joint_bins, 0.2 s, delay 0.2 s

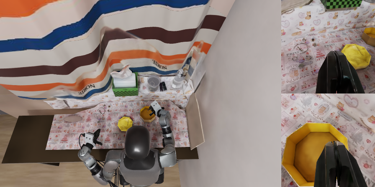R joints -48 -12 2 -4 -21 65 59, 368 -73 93, 54 52 -66, 67 -74 -3, 0. L joints 15 18 68 -42 -30 46 -68, 179 271 171, 91 -34 -24, -34 -94 5, 0. Camera -96 -8 1186, 48 1 -88, 2 -100 -1

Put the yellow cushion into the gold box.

130 131 134 116 125 139 128 0 124 129 116 132 136 123 130 0
